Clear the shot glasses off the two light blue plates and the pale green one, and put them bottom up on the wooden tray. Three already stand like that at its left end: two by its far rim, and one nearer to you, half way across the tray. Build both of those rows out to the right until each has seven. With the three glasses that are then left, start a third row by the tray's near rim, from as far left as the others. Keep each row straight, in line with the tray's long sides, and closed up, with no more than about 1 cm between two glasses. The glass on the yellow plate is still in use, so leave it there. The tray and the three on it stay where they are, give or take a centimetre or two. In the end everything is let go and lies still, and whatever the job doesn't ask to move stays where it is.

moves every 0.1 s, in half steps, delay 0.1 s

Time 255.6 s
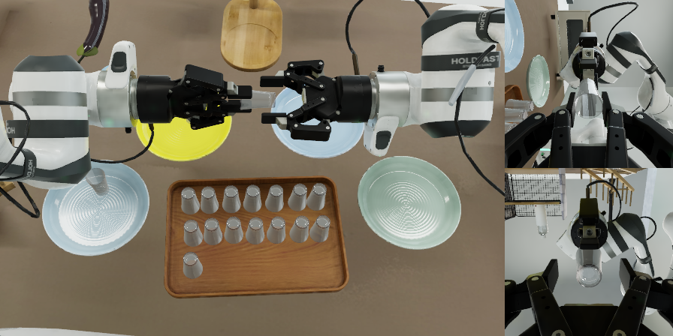C561 R501663367400501497503500400068e586581284 L499662367600500502500400500033e409577285

hold
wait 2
R500500500500500500460
R500500500500500502460
R500500500500500500460
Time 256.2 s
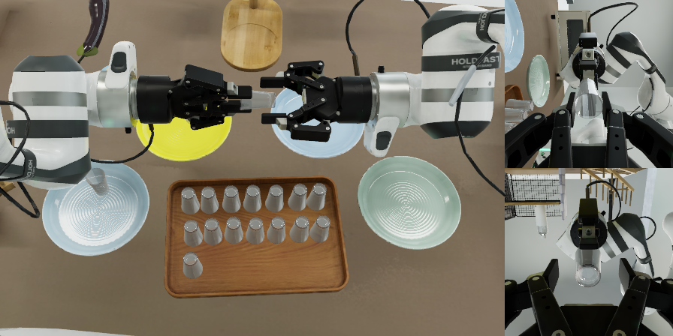C561 R501663367400501497503500400052e586581284 L499662367600500502500400500033e409577285

R500500500500500500460
R500500500500500502463
R498500500500500502473
R498500500500500502473
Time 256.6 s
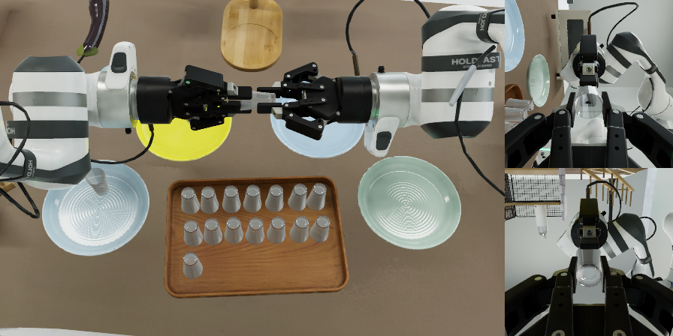C561 R501663367400501497503500400027e586581284 L499662367600500502500400500033e409577285

R498500500500500502473
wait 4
L498500500500500500528
L496500500500500500528
R510500501502500494490 L490500501500500506528
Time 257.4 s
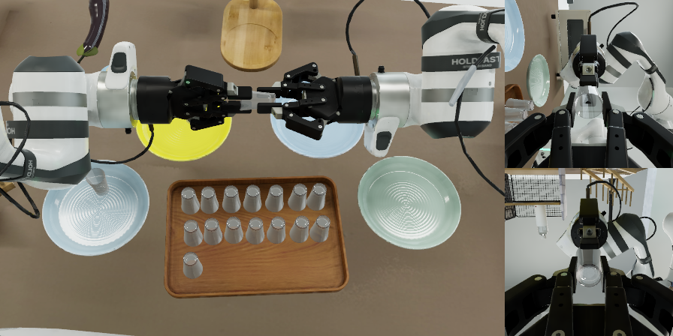C561 R501663367400501497503500400027e586580284 L499662367600500502500400500042e409576285

R520502503501500484490 L486500499501500514519
R532502494502500468490 L474500494500500526506
R539500483503500454490 L463496484500502538500
R532494464503502446490 L450494477501504544500
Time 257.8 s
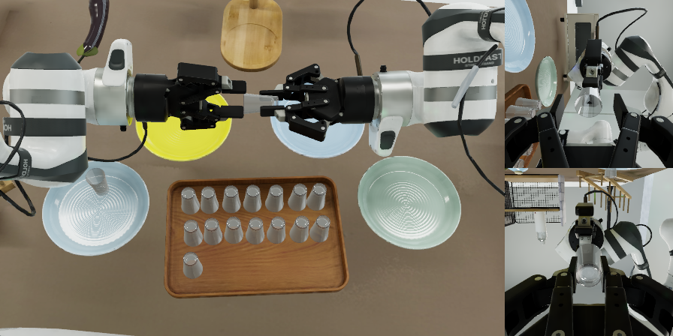C561 R503665366401511496504500400027e587578280 L496665368599511503511401501061e406575282

R521490445502502442490 L440494468501504544500
R503494424502502444490 L429502460501502544500
R488500411503502446490 L425514455501502542500
R489504425503502458490 L441514458500502532500
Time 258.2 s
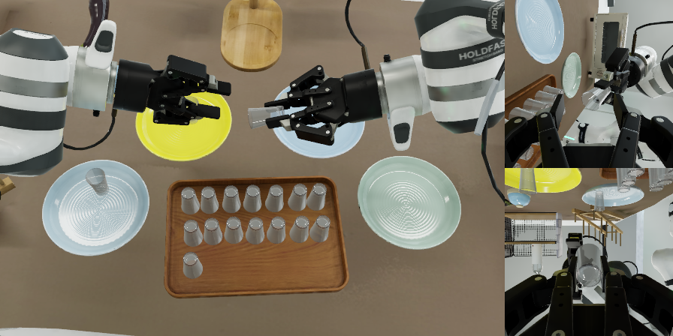C561 R503665358407538495505500400027e591573268 L486665366594534503534406502061e398572273

R487510425503502458490 L443520458500504532500
R487516427503504456490 L439530458500504534500
R492514442504504464490 L450528463500504530500
R486512437504504462490 L444526464502504532500
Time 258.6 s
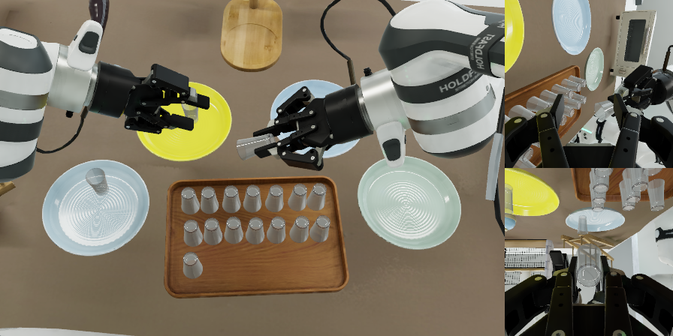C561 R499668346417555495505499400027e593570257 L478669362587549503549413503061e392570267

R486514433505504458490 L437528462500504534500
R490510444506504464490 L444522468502504530500
R484510439506504462490 L440522466502504530500
R486514435505504460490 L434526464500504534500
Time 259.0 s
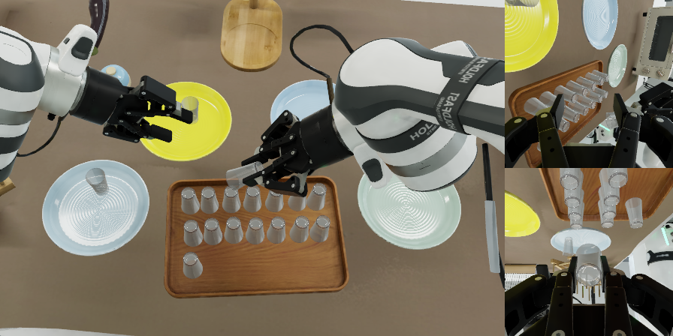C561 R496672335429570495506499400027e594569251 L470674359579562502561421503061e388570262

R489512447506504466490 L442524466500504530500
R484512443508504463490 L440524466500502532500
R484514439508504461490 L434528464502502536500
R487510449508504465490 L442524468502502532500
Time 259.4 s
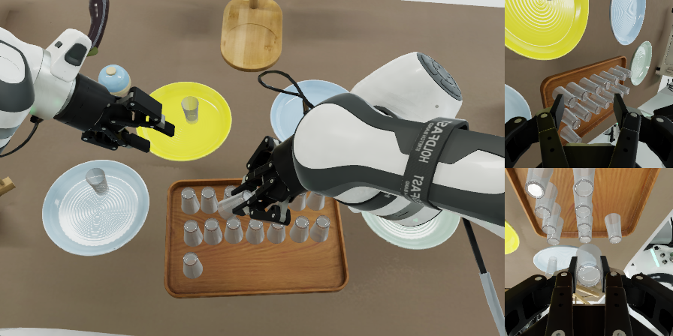C561 R493676325445583494507497400027e594569247 L461679356567574501574433503061e386570258

R479512449508504463490 L434526464502502534500
R475516453509504457490 L425530461500504538500
R476518465509504455490 L417534459501504542500
R473516478507504459490 L421532461501502540500
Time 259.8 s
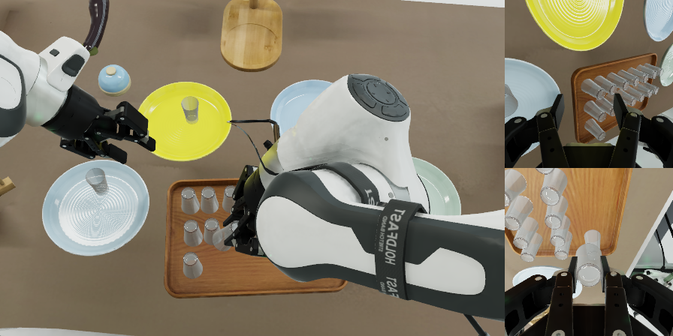C561 R490680314465593497506499400027e592569245 L451683352553585501585447503061e385570253

R474514496504504466490 L434528466500502534500
R475516516502504468490 L444526470502502532500
R476518526502504472490 L452524475502502530500
R474516530500504474490 L461522478502502528500
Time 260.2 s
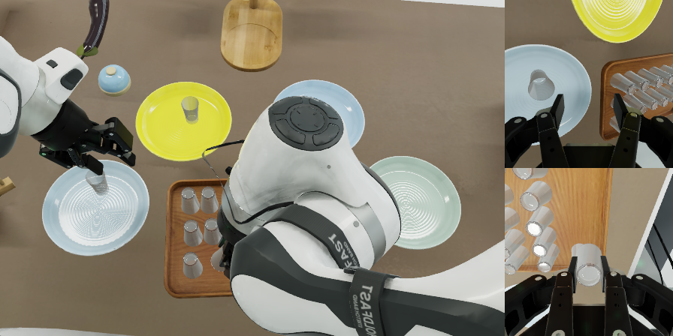C561 R490682310482598499506500400027e589569246 L443688348539592501592461503061e386570249

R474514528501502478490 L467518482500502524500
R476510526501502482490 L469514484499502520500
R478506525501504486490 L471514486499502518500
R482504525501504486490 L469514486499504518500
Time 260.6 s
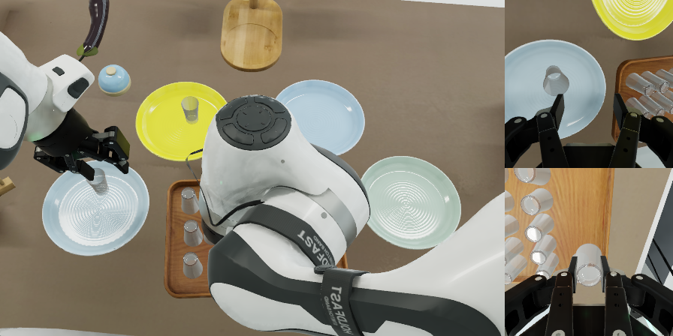C561 R488685310492600498506499400027e585570251 L440690347531595501595469504061e387570248

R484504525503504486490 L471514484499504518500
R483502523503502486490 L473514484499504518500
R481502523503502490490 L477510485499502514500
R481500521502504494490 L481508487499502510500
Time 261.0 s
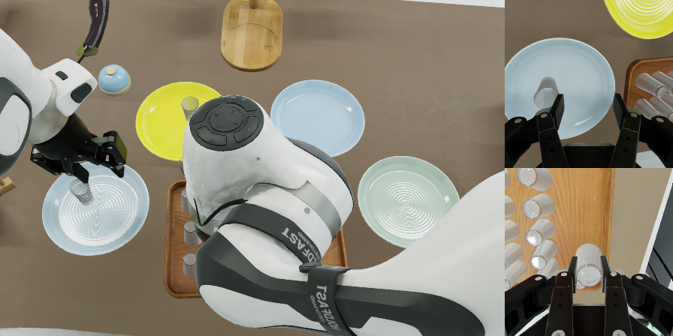C561 R489686310499600499507499400027e583571254 L438691346525597501597475503061e388570247

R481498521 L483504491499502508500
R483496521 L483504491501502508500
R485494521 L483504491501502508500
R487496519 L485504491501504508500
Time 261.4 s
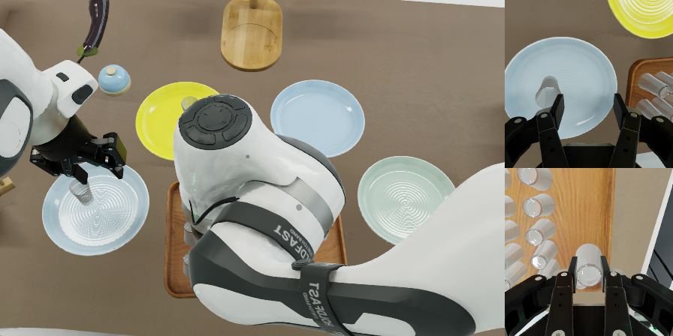C561 R488686312500600499506499400027e581571256 L438692346524597501597476503061e388570247

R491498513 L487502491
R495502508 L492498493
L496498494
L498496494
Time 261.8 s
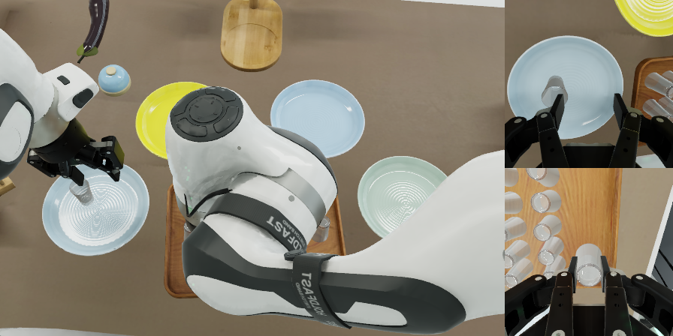C561 R486686314501600499505499400027e580572257 L436692346522598501598478502061e389570247

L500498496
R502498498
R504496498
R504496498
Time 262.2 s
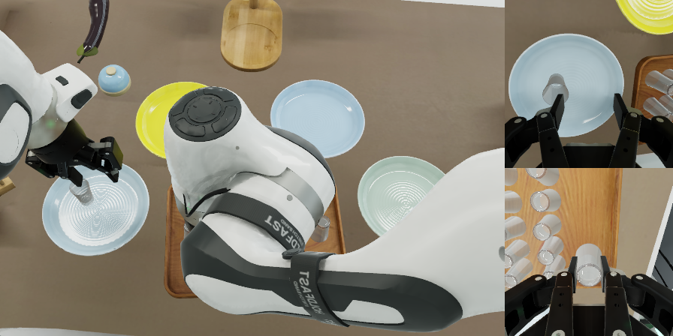C561 R486686313501600499505499400027e580572258 L436692345522598501598478502061e388570246

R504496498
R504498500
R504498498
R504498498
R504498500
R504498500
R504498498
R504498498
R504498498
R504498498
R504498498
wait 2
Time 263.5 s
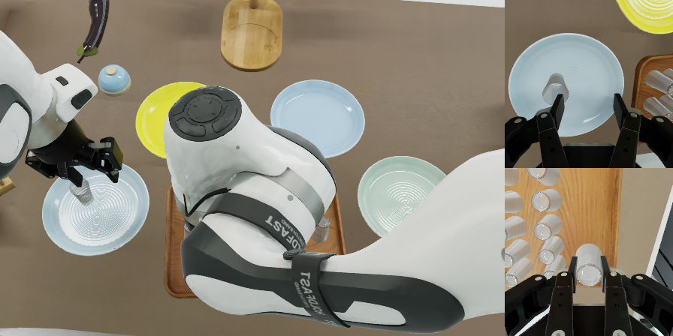C561 R486686313501600499505499400027e580572257 L436692345522598501598478502061e388570246

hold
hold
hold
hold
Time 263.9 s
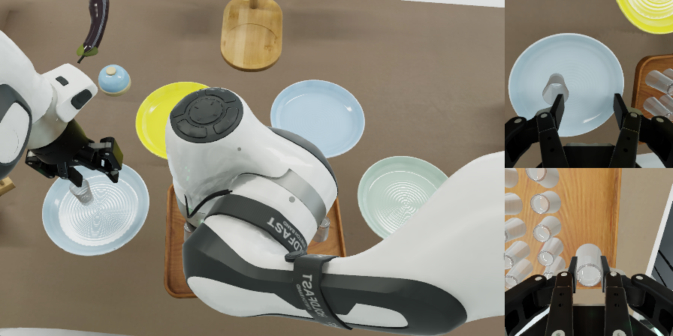C561 R487686313501600499505499400027e581572257 L436692345522598501598478502061e389570246

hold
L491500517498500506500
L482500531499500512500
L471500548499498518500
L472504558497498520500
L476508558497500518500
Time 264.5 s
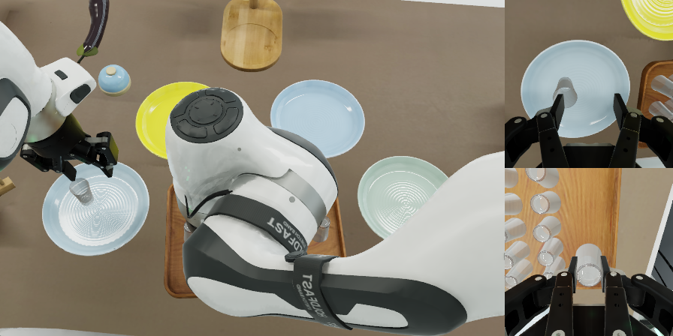C561 R487686313501600499505499400027e581572257 L432690349515599502599485502061e390570248

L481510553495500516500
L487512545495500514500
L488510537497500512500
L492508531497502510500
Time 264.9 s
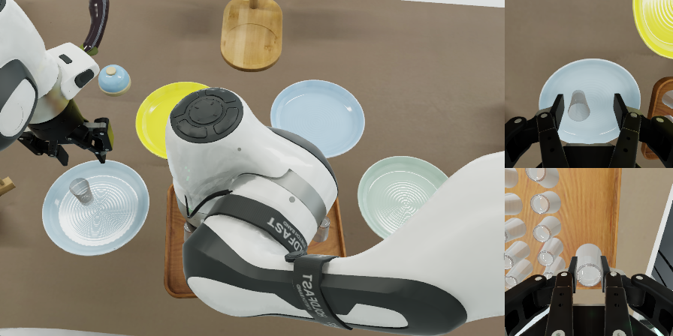C561 R487686313501600499505499400027e581572257 L429691355508600501600492503061e392570253

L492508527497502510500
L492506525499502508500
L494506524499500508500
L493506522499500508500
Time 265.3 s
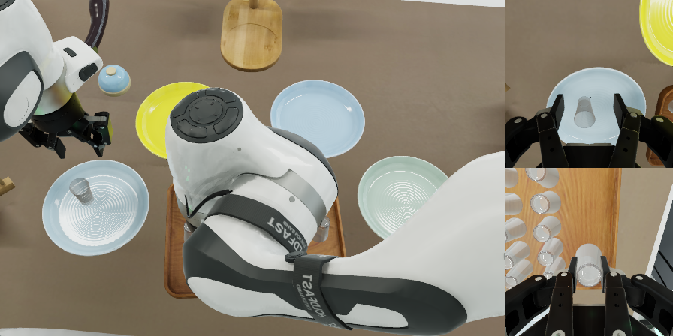C561 R487686313501600499505499400027e581572257 L427691358504600501600496502061e394570256

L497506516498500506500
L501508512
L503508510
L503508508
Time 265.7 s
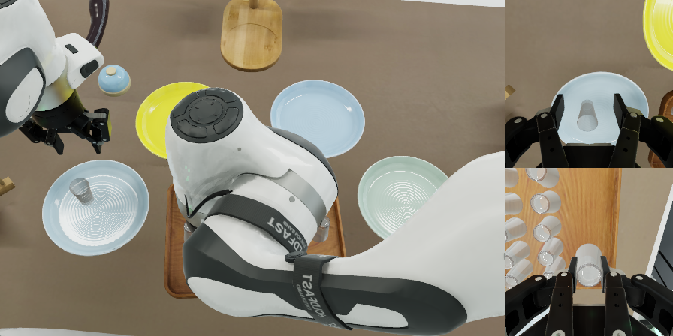C561 R487686313501600500505500400027e581572257 L426691359502600501600498503061e394570257

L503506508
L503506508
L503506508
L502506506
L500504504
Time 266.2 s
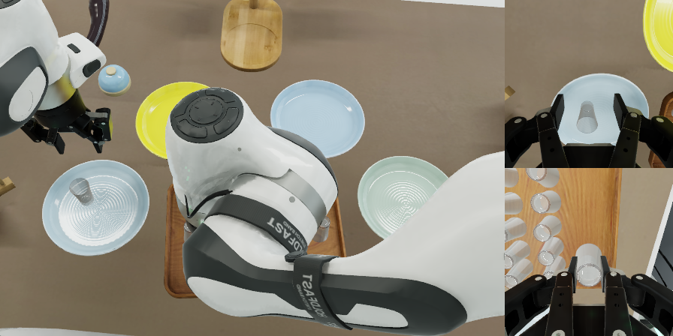C561 R487686313501600500505500400027e581572257 L427692360501600500600499503061e395570259

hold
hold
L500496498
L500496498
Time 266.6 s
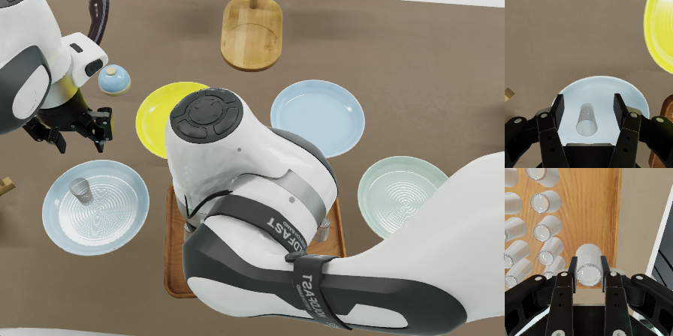C561 R487686313501600500505500400027e581572257 L427692360501600500600499503061e395570259

L500496496
L500498496
L500498496
L500498496
L500498496
L500498496
L500498496
L500498496
L500498496
L500498496
L500498496
L500498496
R500518500 L500500472
R500534500 L501504448
R500552500 L501506426
R498566500 L501506414
R496570500 L503506422502500500500
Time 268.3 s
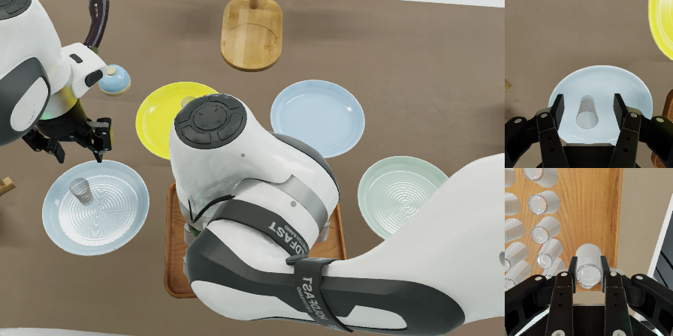C561 R487690313500600500505500400027e580572258 L426694353500600499600500502061e394570255

R494568502 L504504434
R494556506 L505510460
R495546508 L507516480
R493534508 L508524494
